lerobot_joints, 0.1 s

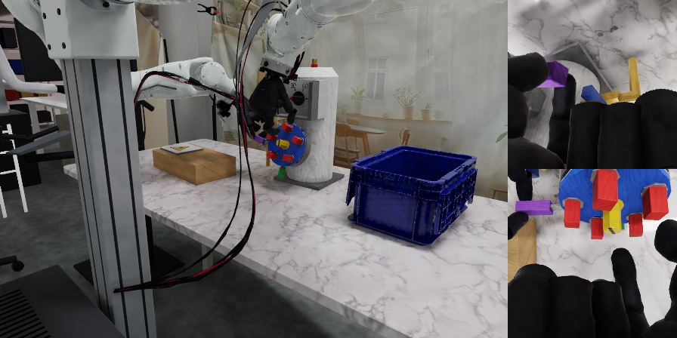R joints 1 -63 -12 -84 -138 -48 -63, 469 -65 208, 56 -34 -75, 43 -65 62, 28, tips -17 -138 197, -5 -168 191, -30 -138 94, -13 -136 83, 2 -128 80. L joints 55 -60 -49 -87 42 9 -43, 524 85 146, -32 -47 -82, 93 1 -37, 14, tips -27 155 182, -17 164 176, -29 139 86, -18 136 76, 1 130 70. Camera -291 -662 371, 70 65 -29, 68 -73 0
{"right_j1.pos": 0.5, "right_j2.pos": -63.1, "right_j3.pos": -12.4, "right_j4.pos": -84.2, "right_j5.pos": -138.1, "right_j6.pos": -47.9, "right_j7.pos": -62.9, "right_grip.pos": 31, "right_thumb_x.pos": -16.9, "right_thumb_y.pos": -137.8, "right_thumb_z.pos": 197.3, "right_index_x.pos": -5.2, "right_index_y.pos": -168.2, "right_index_z.pos": 190.8, "right_middle_x.pos": -29.8, "right_middle_y.pos": -137.5, "right_middle_z.pos": 94.4, "right_ring_x.pos": -13.3, "right_ring_y.pos": -136.4, "right_ring_z.pos": 82.5, "right_little_x.pos": 1.9, "right_little_y.pos": -128.4, "right_little_z.pos": 80.1, "left_j1.pos": 54.8, "left_j2.pos": -60.4, "left_j3.pos": -48.9, "left_j4.pos": -86.5, "left_j5.pos": 42.1, "left_j6.pos": 9.1, "left_j7.pos": -43.5, "left_grip.pos": 15, "left_thumb_x.pos": -27.1, "left_thumb_y.pos": 154.9, "left_thumb_z.pos": 182.2, "left_index_x.pos": -17.0, "left_index_y.pos": 164.3, "left_index_z.pos": 175.6, "left_middle_x.pos": -29.0, "left_middle_y.pos": 139.0, "left_middle_z.pos": 85.6, "left_ring_x.pos": -17.9, "left_ring_y.pos": 136.0, "left_ring_z.pos": 75.8, "left_little_x.pos": 1.0, "left_little_y.pos": 130.2, "left_little_z.pos": 69.7}

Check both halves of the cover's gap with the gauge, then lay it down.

{"right_j1.pos": 0.8, "right_j2.pos": -61.5, "right_j3.pos": -10.6, "right_j4.pos": -83.9, "right_j5.pos": -133.8, "right_j6.pos": -47.9, "right_j7.pos": -66.5, "right_grip.pos": 33, "right_thumb_x.pos": -16.0, "right_thumb_y.pos": -138.3, "right_thumb_z.pos": 196.9, "right_index_x.pos": -4.8, "right_index_y.pos": -167.5, "right_index_z.pos": 190.4, "right_middle_x.pos": -29.8, "right_middle_y.pos": -137.6, "right_middle_z.pos": 94.4, "right_ring_x.pos": -13.3, "right_ring_y.pos": -136.4, "right_ring_z.pos": 82.5, "right_little_x.pos": 1.8, "right_little_y.pos": -128.4, "right_little_z.pos": 80.1, "left_j1.pos": 55.0, "left_j2.pos": -59.5, "left_j3.pos": -49.3, "left_j4.pos": -86.9, "left_j5.pos": 41.6, "left_j6.pos": 8.6, "left_j7.pos": -43.4, "left_grip.pos": 0, "left_thumb_x.pos": -27.2, "left_thumb_y.pos": 155.0, "left_thumb_z.pos": 182.1, "left_index_x.pos": -17.0, "left_index_y.pos": 164.4, "left_index_z.pos": 175.6, "left_middle_x.pos": -29.0, "left_middle_y.pos": 139.0, "left_middle_z.pos": 85.6, "left_ring_x.pos": -18.0, "left_ring_y.pos": 136.0, "left_ring_z.pos": 75.8, "left_little_x.pos": 0.9, "left_little_y.pos": 130.2, "left_little_z.pos": 69.6}
